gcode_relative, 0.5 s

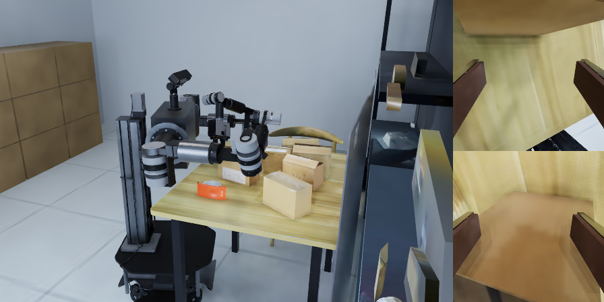R 482 -129 103, 4 37 -93, -48 -81 -34, 56. L 291 12 109, 2 -43 -90, -50 -78 36, 56. Base. Head -19 45. Camera 439 -1918 828, -5 94 -34, 100 6 0

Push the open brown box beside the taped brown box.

T1 G91 G1 X0.0 Y0.0 Z0.0 A0.0 B0.0 C0.0 S55.1
T2 G91 G1 X-1.6 Y-5.0 Z-0.5 A-0.1 B0.3 C0.5 S54.8
